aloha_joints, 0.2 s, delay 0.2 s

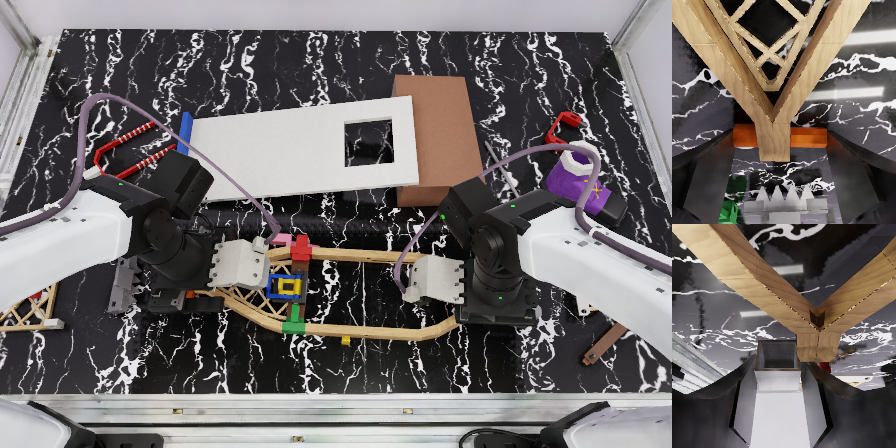R joints 25 87 48 -57 9 -59, 196 -277 44, -3 -20 -98, 99 -10 -1, 32. L joints -25 93 52 -44 13 69, 241 193 21, -2 -23 -97, -100 7 0, 71. Camera -10 -11 724, 45 -1 -89, 0 -100 1
[-0.438, 1.628, 0.901, -0.766, 0.220, 1.201, 0.83, 0.430, 1.520, 0.838, -0.997, 0.152, -1.027, 0.38]

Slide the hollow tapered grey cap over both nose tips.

[-0.438, 1.628, 0.901, -0.766, 0.220, 1.201, 0.64, 0.402, 1.561, 0.877, -1.006, 0.175, -1.053, 0.23]
